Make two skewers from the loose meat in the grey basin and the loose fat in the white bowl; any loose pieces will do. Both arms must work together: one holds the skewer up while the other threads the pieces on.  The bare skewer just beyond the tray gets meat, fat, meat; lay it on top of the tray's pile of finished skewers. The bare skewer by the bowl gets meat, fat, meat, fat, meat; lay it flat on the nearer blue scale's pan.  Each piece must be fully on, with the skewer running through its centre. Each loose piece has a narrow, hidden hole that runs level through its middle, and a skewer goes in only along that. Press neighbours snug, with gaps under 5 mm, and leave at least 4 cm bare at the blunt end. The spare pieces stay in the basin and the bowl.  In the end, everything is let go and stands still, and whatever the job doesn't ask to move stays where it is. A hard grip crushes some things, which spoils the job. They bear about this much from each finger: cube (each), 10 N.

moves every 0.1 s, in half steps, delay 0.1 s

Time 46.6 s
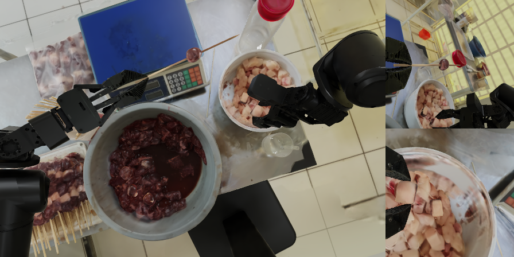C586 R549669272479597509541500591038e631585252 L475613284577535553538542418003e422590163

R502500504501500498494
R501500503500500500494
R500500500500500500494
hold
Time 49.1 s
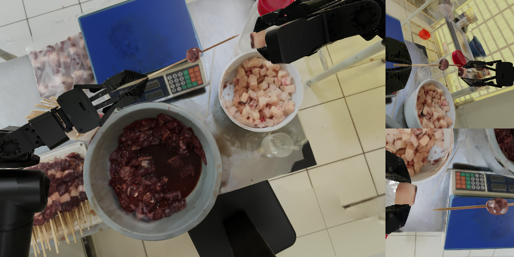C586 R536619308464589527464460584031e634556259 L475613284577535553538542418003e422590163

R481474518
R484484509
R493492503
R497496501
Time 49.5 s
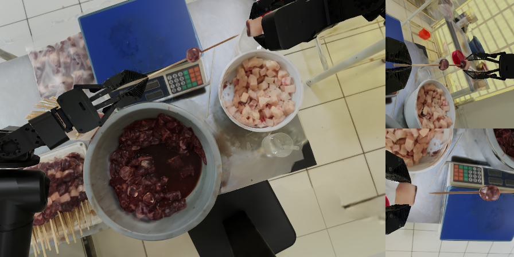C586 R533614311463589528462458582031e631555261 L475613284577535553538542418003e422590163

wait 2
R497500501
R494500498
R488502497
R484502494
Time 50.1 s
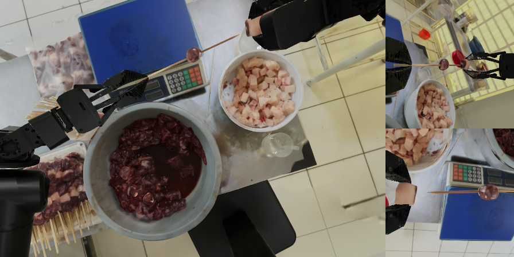C586 R532614311463589528462458582031e630555262 L475613284577535553538542418003e422590163

R481502492
R479500491
R476500489
R476500489
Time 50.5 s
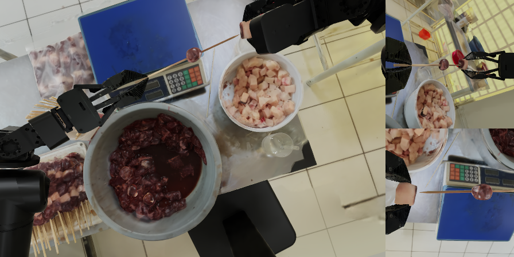C586 R529614310464589528462458583031e627556263 L475613284577535553538542418003e422590163

R473500487
R471500486
R463498480
R457498478
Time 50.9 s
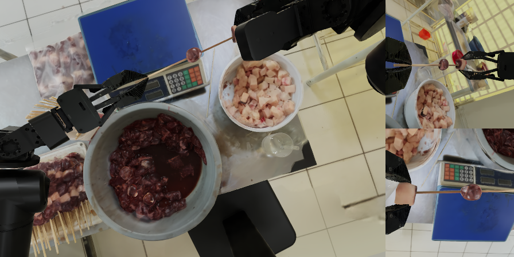C586 R524615308464589528462458583031e623556266 L475613284577535553538542418002e422590163

R446498474
R441498473
R437496468
R428496460498492503500 L510496499
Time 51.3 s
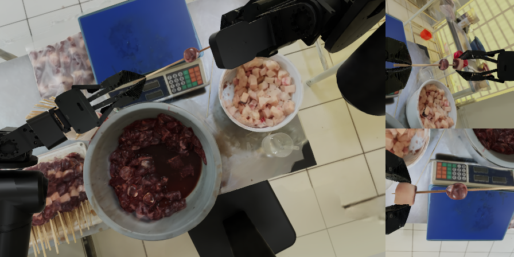C586 R516615304465589529464458583031e614558270 L473613284576536554538542418003e422590163

R447498472 L507498500
R460500481
R474500488
R484500492
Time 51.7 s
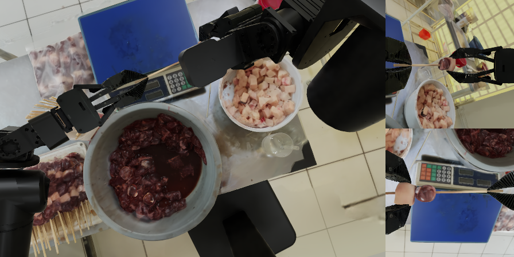C586 R506615299463589528462458582031e605559273 L474613284577535553538542418003e422590163

R493500496
R497498498
hold
hold
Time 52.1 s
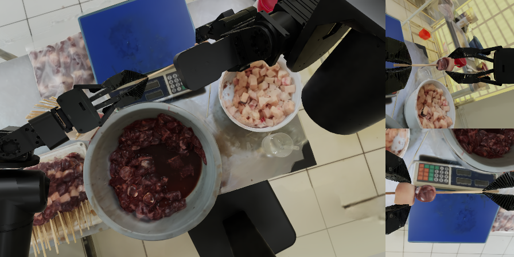C586 R505615299463589528462458582031e603559273 L475613284577535553538542418003e422590163

hold
R498500499500500500514
R498500499500500500514
R498500499500500500511
R500500500500500500505
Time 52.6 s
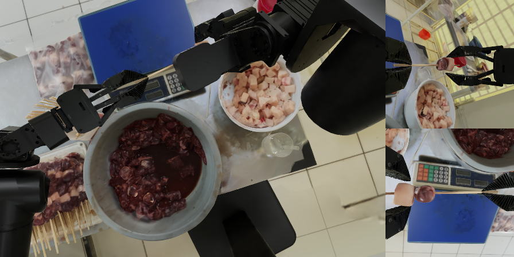C586 R505615298463589527461458582041e603559273 L475613284577535553538542418003e422590163

hold
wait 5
R503494499
R504488498
R512474489
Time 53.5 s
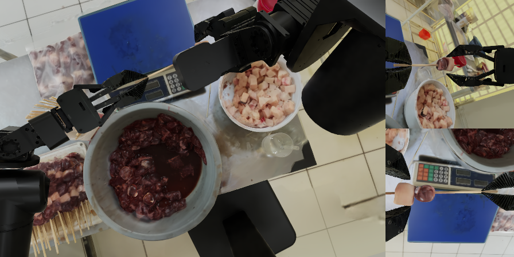C586 R505614298463589527462458582044e603559273 L475613284577535553538542418003e422590163

R518466481
R513478463497498505483
R510498445493494507483
R500540423486494510487
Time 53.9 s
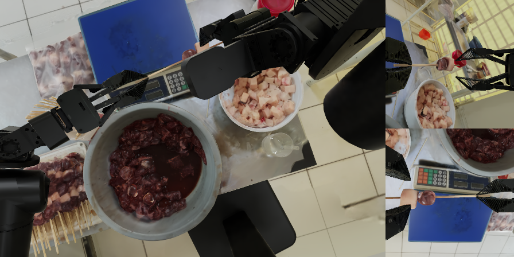C586 R507609292461588526461459583037e606559272 L475613284577535553538542418003e422590163

R489570411483496515495
R475594404477498516500
R465600405472502517500
R460596409469512518500
